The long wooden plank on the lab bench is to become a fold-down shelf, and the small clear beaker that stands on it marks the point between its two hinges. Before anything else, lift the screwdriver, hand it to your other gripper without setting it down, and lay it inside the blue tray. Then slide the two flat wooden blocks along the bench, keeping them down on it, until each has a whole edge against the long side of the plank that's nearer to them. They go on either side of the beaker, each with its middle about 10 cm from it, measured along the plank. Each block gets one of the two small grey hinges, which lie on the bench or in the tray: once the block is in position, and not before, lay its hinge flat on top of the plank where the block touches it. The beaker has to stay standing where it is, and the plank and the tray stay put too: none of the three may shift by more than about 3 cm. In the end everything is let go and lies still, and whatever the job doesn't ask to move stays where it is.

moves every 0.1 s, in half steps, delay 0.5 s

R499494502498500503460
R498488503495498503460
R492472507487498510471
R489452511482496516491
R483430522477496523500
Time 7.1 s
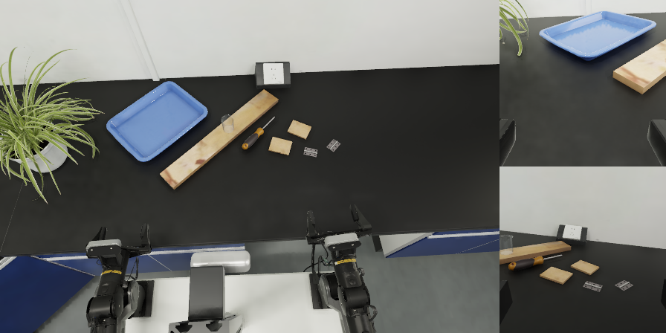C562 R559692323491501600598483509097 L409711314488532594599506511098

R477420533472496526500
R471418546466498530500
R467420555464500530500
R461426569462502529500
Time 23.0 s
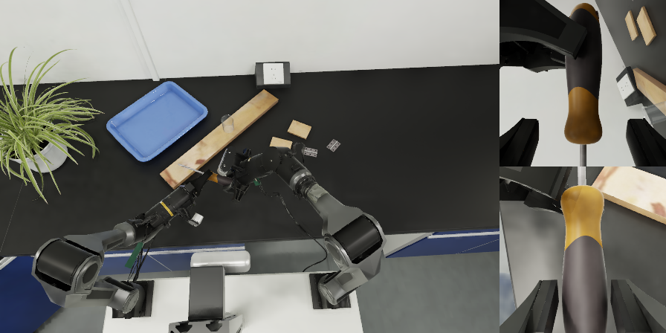C562 R485700347438578511521502598030 L472693348570503571476595520063

L503500500502500501462
L503500500503500502481
L503502500500500503486
L503502500500500503487
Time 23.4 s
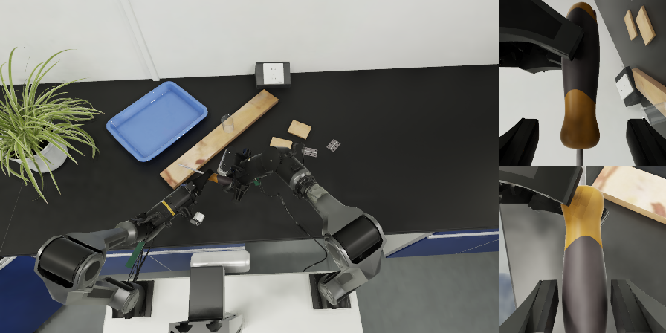C562 R485700347438578511521502598030 L473693349570503571476595520049

L503502500500502503487
hold
hold
hold
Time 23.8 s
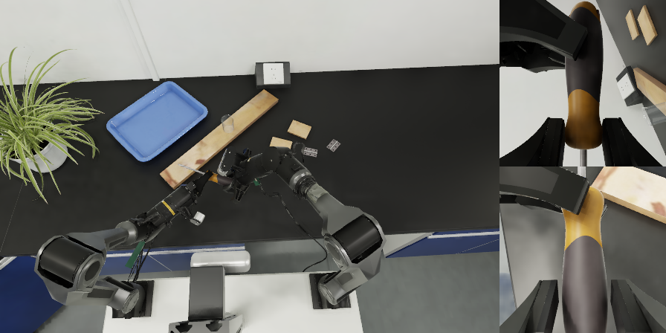C562 R485700347438578511521502598030 L473692349570503571476595520025

hold
hold
hold
hold
R500498500500500500537
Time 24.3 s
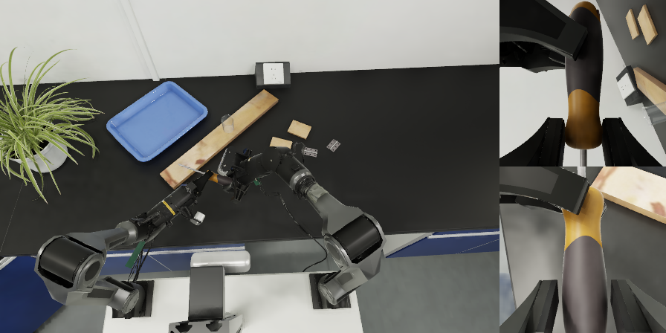C562 R485700347438578511521502598030 L473692349570503571476595520025

R500498500500500500537
R501500498500500500528
R501502498500500500507 L497494500499498494490
L496492502501498493490
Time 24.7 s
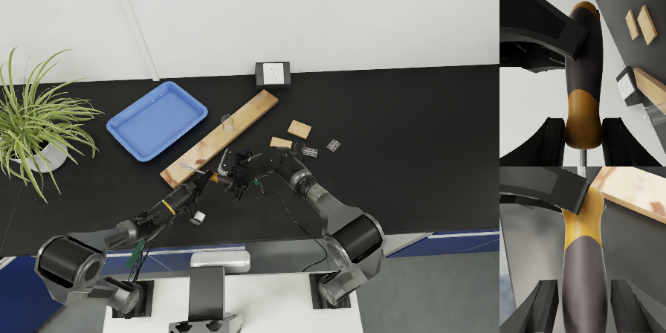C562 R485700347438578512521502598030 L473692349570503571476595520025

L497494500499498494490
L497492500499498494490
R506498499 L492494497
R508494499 L489496494
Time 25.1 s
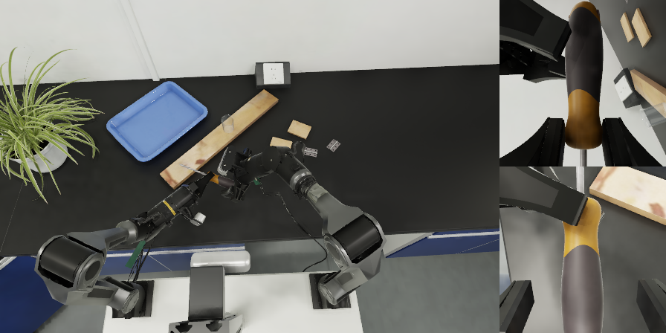C562 R485700347438578512521502598065 L474694349571505570473594521025

R517482495 L480496484
R523474493 L470494476
R538468500497504498500 L462498500497492500490
R548468507497510495500 L459502523493486502490
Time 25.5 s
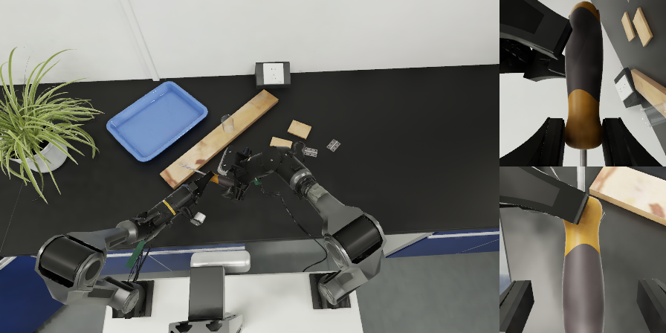C562 R485699347438578512521502598065 L473694349571505571474594520025

R547486522495518491500 L458506553489480501490
R542504531491524488500 L459512572485476503490
R536516536490526487500 L461512581483476502490
R533526539490528487528 L457518586480474502490
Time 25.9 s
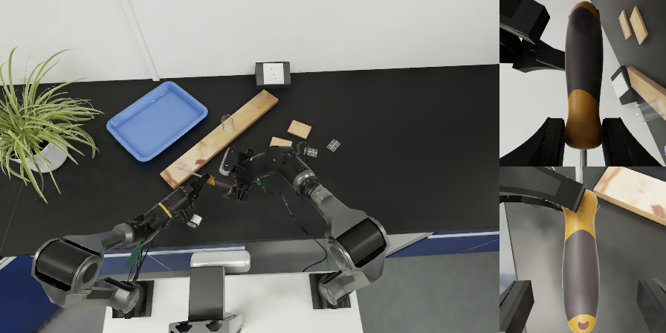C562 R487696345437577511521503598065 L469694347569505572474595518025

R531534542491530485528 L455520587479472501490
R531540545491532485515 L453520585480470500490
R523530541496524489500 L466512560486478499490
R522528546497526490500 L464510558486478499490
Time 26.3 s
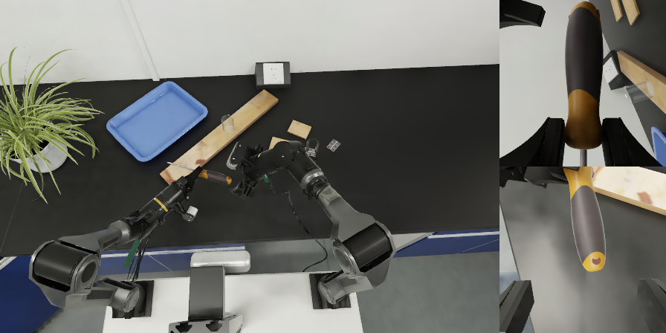C562 R494693348442580514531506595065 L463695356561510579472596509025

R526530551499528489500 L459510565482478496490
R529532554497530488500 L455510569482476496490
R534534557497534488500 L449512572479472494490
R537536560497536488500 L446512572479470494490
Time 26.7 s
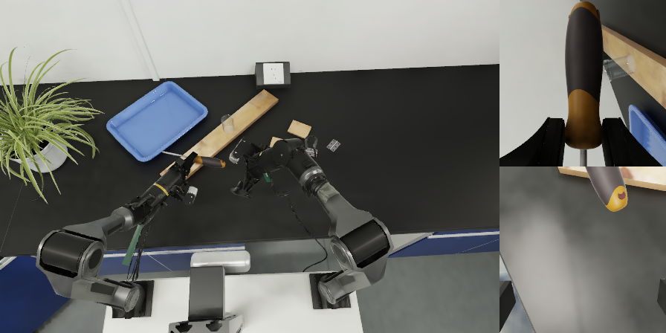C562 R498698351449585516545510589092 L457699369549519585471596495025

R535532556501534488500 L450508563481474492490
R537532560501536488500 L446508562479472491490
R540534562503538487500 L445508563477470490490
R535528556504532488500 L453504552483476492490
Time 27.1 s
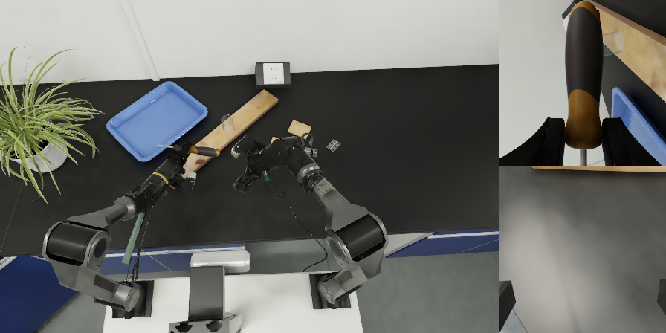C562 R501702355456588519557511581092 L451702380539526588475595483025

R540530559504536488500 L450504550480474490490
R544532567506540487500 L445504553478472485490
R538524558507532488500 L458498541485478490490
R541526561509534489500 L455498538483476486490
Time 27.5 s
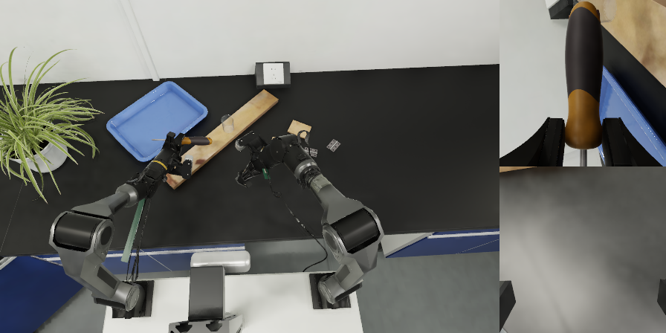C562 R505707361464591523572511569092 L443706391526536590483593467025

R545526566511536489500 L451500540481474485490
R552530576511544489500 L447502545476472481490
R555532579513548487500 L445504543475470477490
R556530580516548490500 L450504537473470476490
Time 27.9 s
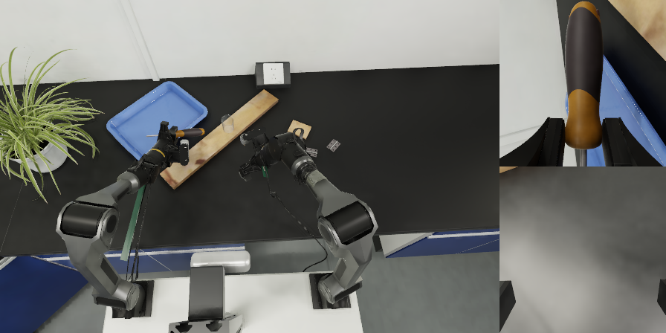C562 R510712367474593527585509552092 L435710399515546588495589455025

R556528580519548489500 L454502532473472473490
R555526582520546490500 L459498526473474473490
R555524582522546492500 L464496523474476472490
R542510563521530493500 L476486511484484482490
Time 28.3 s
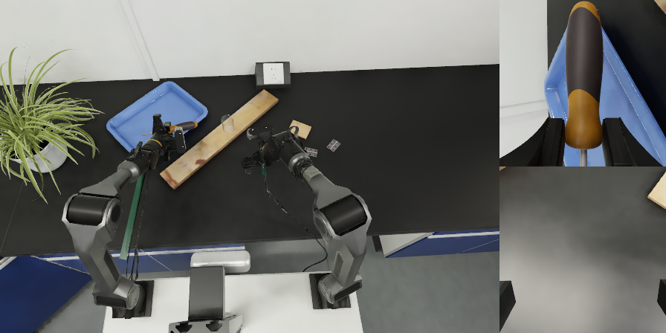C562 R515718373484594531595505532092 L428715407507556583512582444025

R539506561521524493500 L482482506485486483490
R537502560521520493500 L483478505485488483490
R536502561521520493500 L486476504484488482490
R530496549519514492500 L491472498489494489490
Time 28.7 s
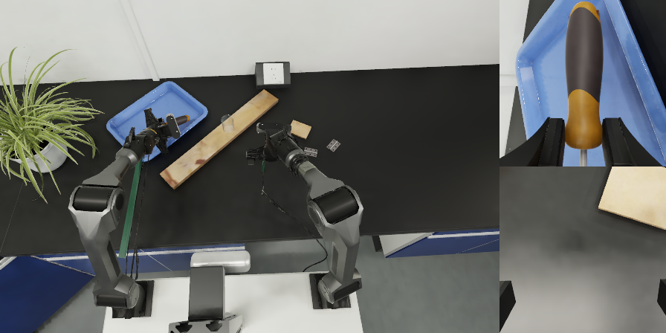C562 R522725381497593536600501504092 L421721413503568574535568436025

R527492547519510492500 L491472495489494489490
R524490544518508494500 L492470497490494487490
R524490544519506495500 L492470497488494486490
R525490543518504494500 L494468495488494486490
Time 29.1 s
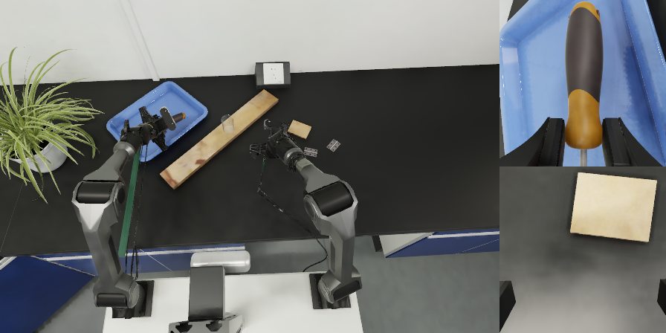C562 R525729386504592540599502487092 L418724416504574567547558434025

R523488539517502491500 L495466493490496490490
R523488536516502492500 L496468492485494483490
R521486537516502492500 L496470492481492475490
R518484535516498492500 L500470490478492473490
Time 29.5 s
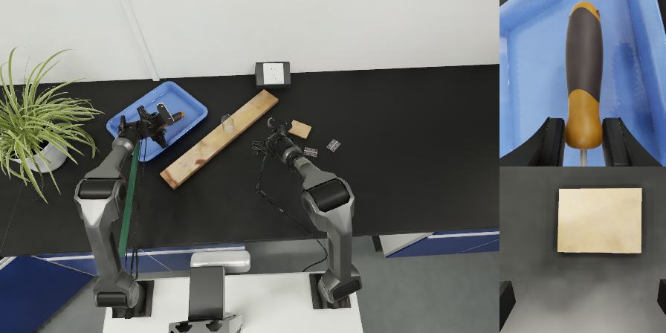C562 R527731389507591542597503477092 L416726417506578563555550433025

R516482531515496491500 L501468486478492473490
R515478530515492491500 L504462482483496479490
R515478527513492490500 L505460481487500484490
R513478526513492490500 L508456481493504489490
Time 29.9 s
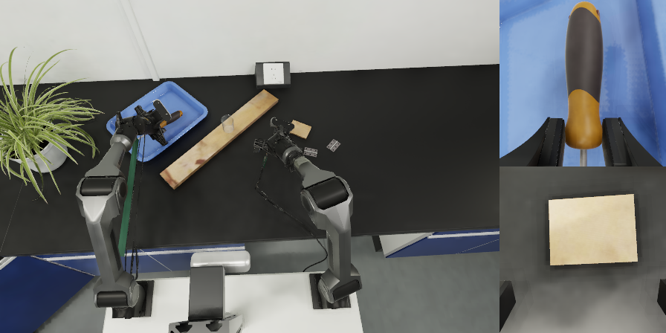C562 R529732391509590543596504472092 L415728418510581557563539433025

R513478526513492490500 L509456482497506495490
R513482523512492491500 L509454482498506499490
R509486517508494493500 L508456483498506499490
R505490509505496497500 L508456483498506499490
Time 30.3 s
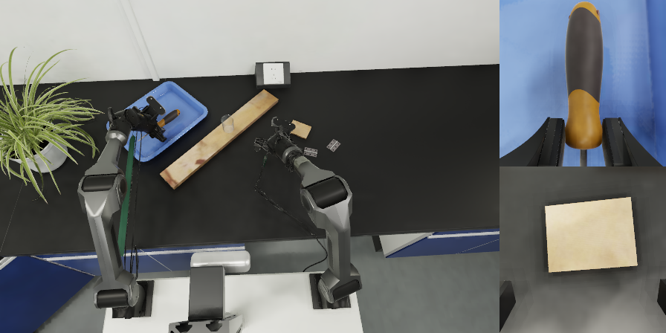C562 R529733391510589544595504470092 L413729418516585551572525435025

R502494504 L507458485
L503464490
L502478494
L502494497
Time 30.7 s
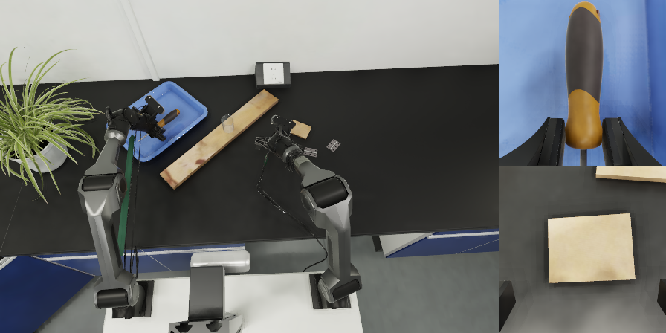C562 R530731394511587548596502473092 L414730418518585550573522435025

hold
L500504500
hold
hold
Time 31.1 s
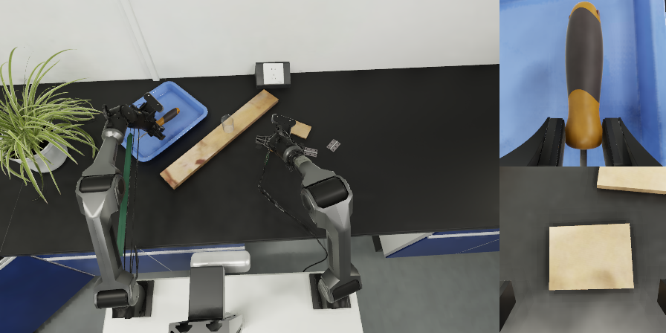C562 R531731395512586549597502474092 L415724417519585549572522434025

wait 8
L500510500
L500518503
L501534508
L502550514
L502552514
L503548512
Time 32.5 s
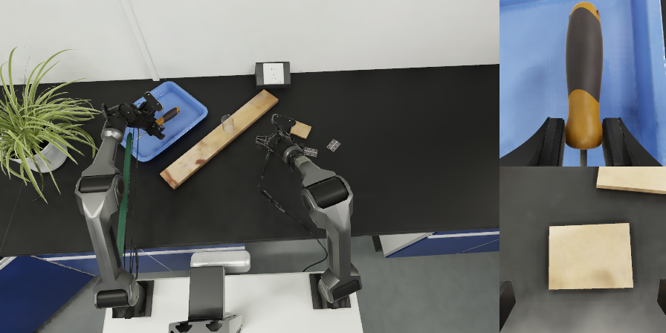C562 R531731395511586549597502474092 L415724416520585549571522433025

L504538508
L503530505
L505524504
L504518501
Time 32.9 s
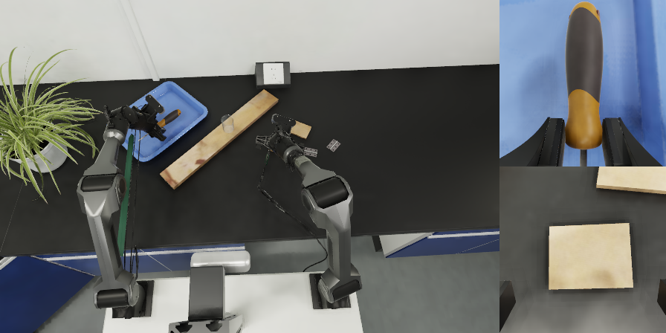C562 R531731395511586549597502474092 L415730418520585548571521433025

L504512501
L504506501
R502506504 L504504501502500501523
R503512510 L504502501502500501523
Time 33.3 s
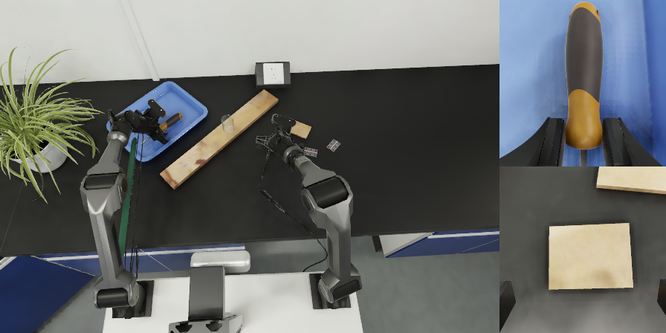C562 R531731395511586549597502474092 L415735419520585549571521433025

R507526521 L506496499502500501516
R509542530 L507496495
R508548532 L506484492
R508544529 L505472491
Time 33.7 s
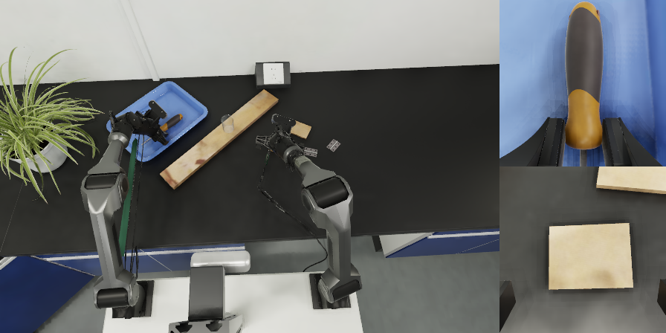C562 R531730395511586549597502474092 L415736419520585549571522433030

R504536521 L504450485
R502528517 L501434483
R500520513 L502422471
R498514509 L501416463
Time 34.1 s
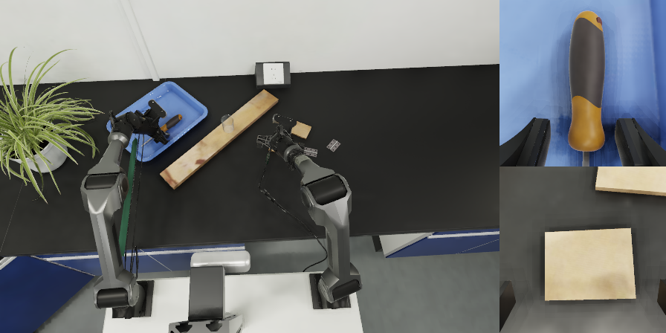C562 R532735398511587549596502473092 L415736419519584550572523434046

R499510507 L501428463
R501506506 L503440454
R502506504 L504448447494500501500
R500506503498500499477 L503464451494500501500
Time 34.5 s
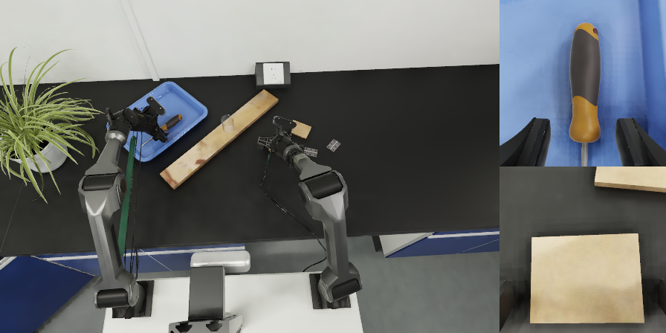C562 R532741400511587549597502474092 L415727418520584550571522434046

R500506503498500499477 L501474463494500501500
R500508503498500499488 L500492477494498501500
R500508500498500499492 L498504486493498502500
R495506496498498499492 L497510490493498502500
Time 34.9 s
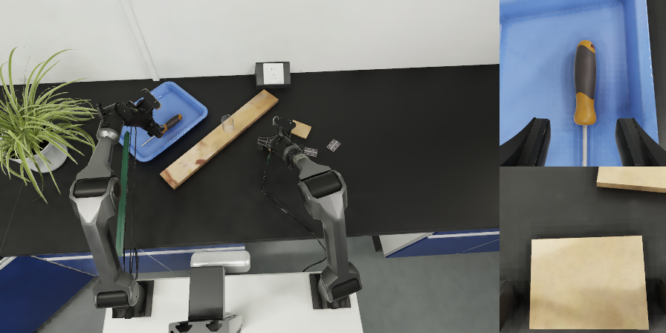C562 R532741400511586549597502474092 L416714412520583551571523434046

R491506495498496499492 L497512490494500501500
R479506491498492499490 L499510492
R466506486498486499490 L499510494
R452504480498478499490 L499508494
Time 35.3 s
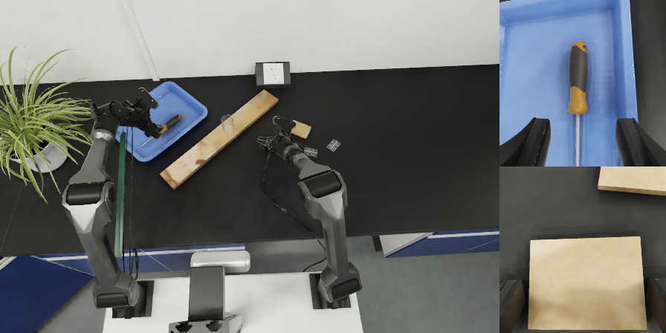C562 R532741401511586550597502474078 L416709409520583551571523434046

R440504476498472499490 L498504496
R432504470498466499490 L500504497
R430502465498462499490
R429502464498458499490
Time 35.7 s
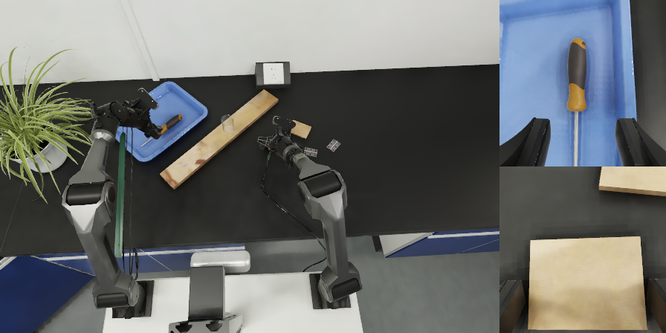C562 R532741401511586550597502476078 L416710408520584550572523434046

R430502465498456499490
R434502468497456500490
R435502469497456500490
R435502469498456499490
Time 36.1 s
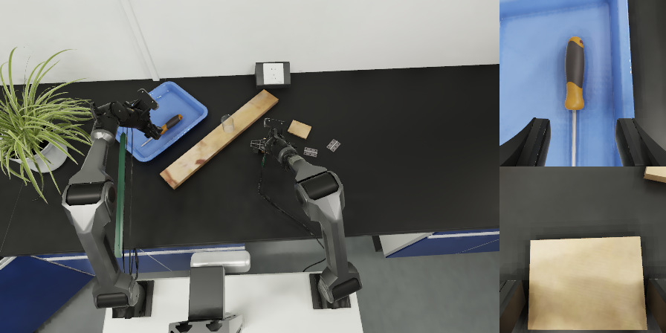C562 R523741399503586552600501492078 L416710408520584550571522433046

R434502471500456500490
R434502471500456500490
R434502474499456502490
R431502474499458502490
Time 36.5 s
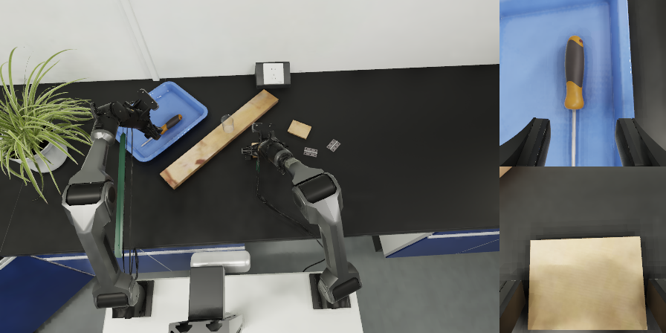C562 R514741396492586550599501514078 L416710407520585549571522433046

R429502474499458502490
R427502473499458502490
R425502472498458503490
R428502471498462503490
